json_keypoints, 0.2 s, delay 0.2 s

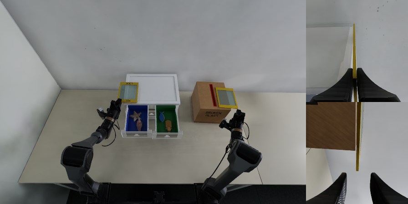R 418 -522 196, 94 -34 -8, 8 -1 100, 28. L 463 207 245, 97 -26 -5, 4 -2 100, 4. Camera -100 12 1055, 57 -1 -82, 1 -100 2
{"right": {"points": [305.6, -480.7, 205.4, 416.3, -521.3, 172.6, 419.9, -521.8, 220.1]}, "left": {"points": [347.1, 237.5, 251.0, 463.5, 206.5, 257.1, 462.4, 207.0, 233.2]}}

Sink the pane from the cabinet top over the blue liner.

{"right": {"points": [305.6, -480.7, 205.3, 416.2, -521.3, 172.7, 419.9, -521.7, 219.6]}, "left": {"points": [345.8, 237.7, 263.1, 461.8, 206.8, 271.4, 461.6, 207.1, 251.4]}}
